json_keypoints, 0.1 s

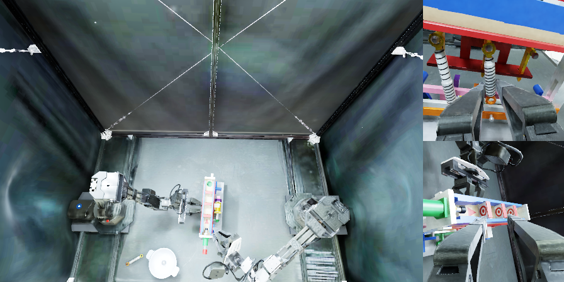R -116 -16 275, 69 62 -36, 56 -15 82, 22. L 4 27 128, -6 -100 -2, -99 6 14, 10. Camera -219 19 1244, 45 -2 -89, 1 -100 2
{"right": {"points": [-198.8, -91.3, 318.3, -127.4, -13.3, 257.6, -103.8, -19.6, 292.1]}, "left": {"points": [11.2, 146.8, 130.7, -11.0, 27.9, 130.5, 19.0, 26.2, 126.4]}}

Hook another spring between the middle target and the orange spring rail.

{"right": {"points": [-198.8, -91.2, 318.1, -127.2, -13.4, 257.8, -104.0, -19.5, 291.7]}, "left": {"points": [11.4, 151.1, 136.7, -6.2, 32.4, 126.5, 13.6, 31.4, 124.2]}}
